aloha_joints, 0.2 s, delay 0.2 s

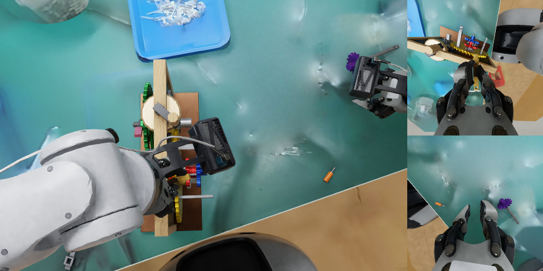R joints -70 -7 49 -98 -38 -35 21, 362 -363 126, 30 45 -84, 84 -54 1, 22. L joints 2 -51 -9 -123 6 -4 -80, 289 42 306, 2 -25 -97, -100 -7 -1, 6. Camera 233 5 946, 17 -5 -98, -30 -96 0
[0.026, -0.886, -0.155, -2.149, 0.105, -0.065, -1.396, 0.05, -1.228, -0.119, 0.848, -1.703, -0.655, -0.614, 0.363, 0.18]

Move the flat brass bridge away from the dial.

[-0.092, -1.053, -0.071, -2.095, 0.062, -0.047, -1.328, 0.00, -1.228, -0.119, 0.848, -1.703, -0.655, -0.614, 0.363, 0.18]
